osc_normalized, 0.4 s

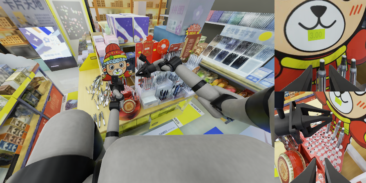R 579 46 332, 12 84 -53, 99 -15 -1, 10. L 618 193 259, 100 1 8, 1 -100 0, 20. Base. Camera 64 63 676, 71 -3 -71, -2 -100 2

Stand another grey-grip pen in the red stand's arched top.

[0.000, 0.000, 0.000, 0.000, 0.000, 0.000, 0.75, -0.118, 0.179, 0.345, 0.008, 0.053, 0.015, 0.51, 0.000, 0.000, 0.000]
